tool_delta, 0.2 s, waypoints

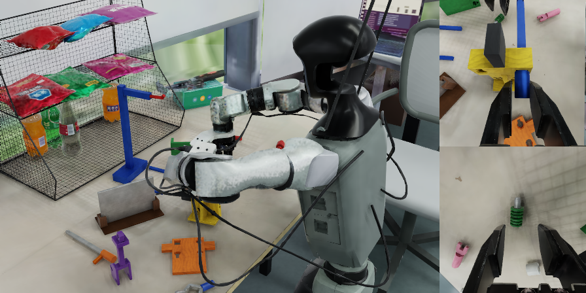R 9 682 1103, 1 99 -15, -58 13 81, 39. L -27 608 885, 27 73 63, 93 -1 -38, 17. Camera 710, 0 49 87, 100 0 0

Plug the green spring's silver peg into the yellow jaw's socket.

R502493498505528494501 L515501512502501499483
